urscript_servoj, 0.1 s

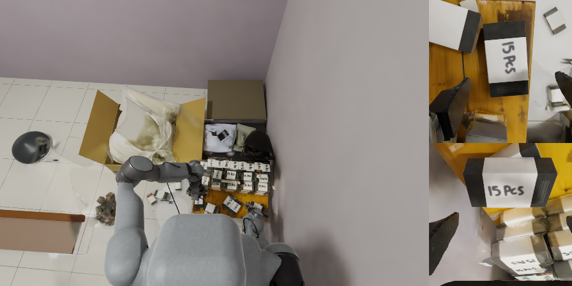R joints -92 87 27 103 -145 34 -39, 282 -270 94, 44 -23 -87, 47 88 0, 99. L joints -6 -75 100 -68 20 -24 41, 347 88 71, -18 0 -98, -2 100 0, 78. Camera 47 -34 1469, 43 2 -90, 1 -100 -1
servoj([-1.5990, 1.5255, 0.4767, 1.7939, -2.5221, 0.5960, -0.6825]) # right
rq_move(3) # right
servoj([-0.0976, -1.3163, 1.7375, -1.1844, 0.3455, -0.4267, 0.7231]) # left
rq_move(58) # left

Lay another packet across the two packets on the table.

servoj([-1.5989, 1.5237, 0.4747, 1.7915, -2.5232, 0.5968, -0.6815]) # right
rq_move(0) # right
servoj([-0.0792, -1.3289, 1.7393, -1.1529, 0.3535, -0.4317, 0.7112]) # left
rq_move(57) # left
